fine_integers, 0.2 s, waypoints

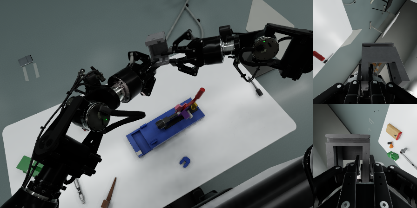R 485 -44 347, 54 76 -37, -59 2 -81, 24. L 475 -2 354, 44 -83 -36, 60 -3 80, 14. Camera 136 167 847, 40 -20 -89, -45 -89 0
48497,-4421,34748,-16472,10443,-654,2368,47495,-169,35381,16864,9470,-360,1397

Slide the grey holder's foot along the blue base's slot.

48497,-4420,34749,-16477,10451,-639,2468,47495,-169,35378,16860,9458,-348,0
